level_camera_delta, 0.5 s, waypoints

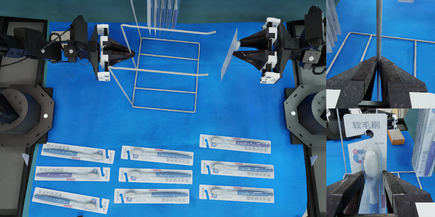R 188 534 280, -99 10 12, 12 1 99, 19. L -84 633 316, 98 17 7, 7 2 -100, 2. Camera 768, 1 97 24, 100 -1 0

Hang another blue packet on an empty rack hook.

R460477509500496509486 L500500500499499499498
